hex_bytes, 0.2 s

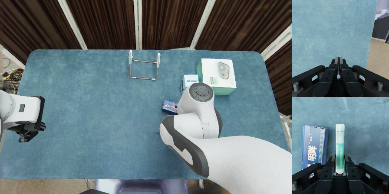R 171 778 200, 2 100 0, -20 0 -98, 15. L -354 587 128, 0 100 -1, 6 -1 -100, 1. Camera 853, 1 93 38, 100 -1 0

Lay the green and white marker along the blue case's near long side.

77181D8878048028C2FF4800800800800800800FFD
